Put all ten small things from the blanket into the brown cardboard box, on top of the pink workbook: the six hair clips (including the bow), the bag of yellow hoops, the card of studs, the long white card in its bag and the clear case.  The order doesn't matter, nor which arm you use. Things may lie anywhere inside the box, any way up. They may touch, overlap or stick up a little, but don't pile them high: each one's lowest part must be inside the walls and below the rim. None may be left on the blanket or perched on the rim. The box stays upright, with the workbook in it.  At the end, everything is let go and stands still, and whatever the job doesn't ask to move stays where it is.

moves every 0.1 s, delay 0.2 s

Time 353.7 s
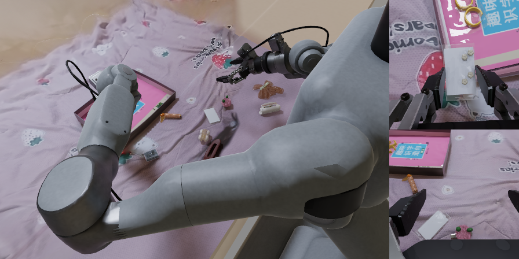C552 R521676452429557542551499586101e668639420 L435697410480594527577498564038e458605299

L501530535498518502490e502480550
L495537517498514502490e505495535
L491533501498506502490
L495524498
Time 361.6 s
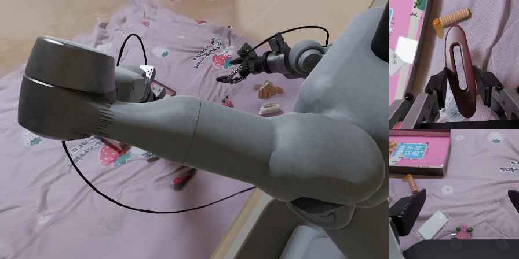C552 R521676452429557542551499586101e668639420 L463696411511594532596498471033e459567316

L430511525500490501490
L446525519500492501490
L462534512501493501490
L483533504500496500490
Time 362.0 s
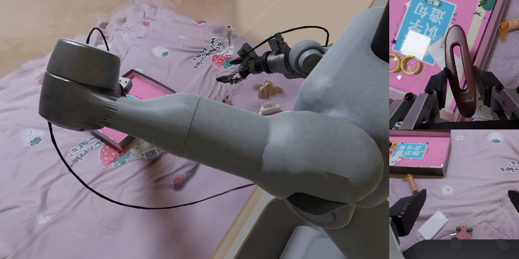C552 R521676452429557542551499586101e668639420 L438700422506594533599499484033e460575325

L494524501
L499511501
L499504499
L497499500
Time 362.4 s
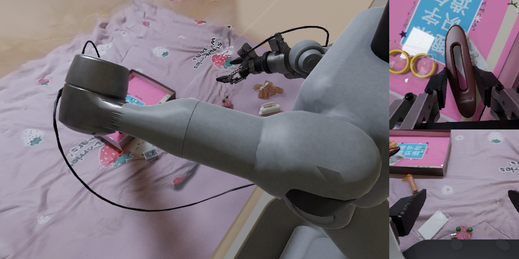C552 R521676452429557542551499586101e668639420 L435711422505594533599499487033e460584330

L497499500
hold
hold
hold
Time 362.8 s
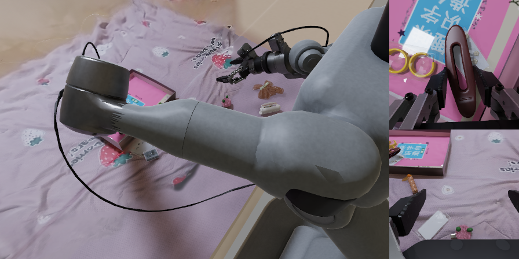C552 R521676452429557542551499586101e668639420 L434711423505594534599499487033e460584330

L500500500500500500522
L500500500500500500522
L500499500500500500517
L500499500500500500505
